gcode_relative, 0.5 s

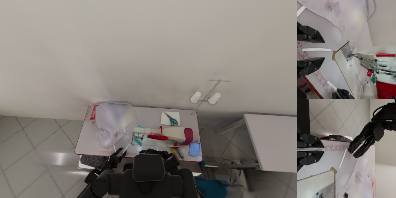R 198 59 47, 2 84 -54, 100 -2 0, 9. L 212 220 52, 72 -44 -54, -52 -85 0, 40. Camera 79 4 1325, 48 1 -88, 5 -100 2

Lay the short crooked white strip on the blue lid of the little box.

T1 G91 G1 X-11.6 Y-9.6 Z20.3 A0.0 B0.0 C0.0 S0.0
T2 G91 G1 X0.0 Y0.0 Z0.0 A0.0 B0.0 C0.0 S40.1
